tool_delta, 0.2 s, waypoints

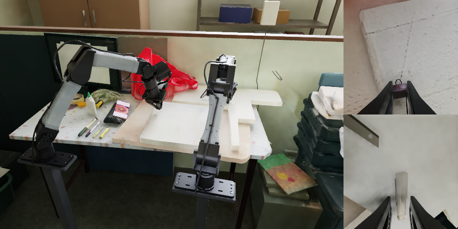R 302 565 1131, 25 93 27, 63 -37 68, 26. L -60 547 1024, 21 91 36, 92 -6 -38, 19. Camera 630, 0 50 86, 100 -1 0

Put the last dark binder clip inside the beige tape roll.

R499519450492504503501 L509464481494499514494
